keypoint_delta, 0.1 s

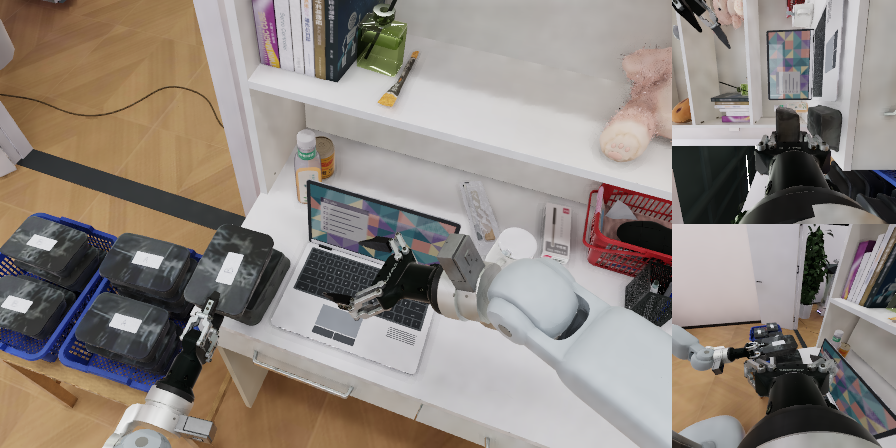R 9 699 401, -74 50 45, 52 0 86, 102. L -210 872 437, 31 0 95, -1 100 0, 46. Camera 1003, 0 82 57, 100 0 0

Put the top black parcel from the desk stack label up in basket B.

R500500500498500496502500504 L487501505496456500496547501
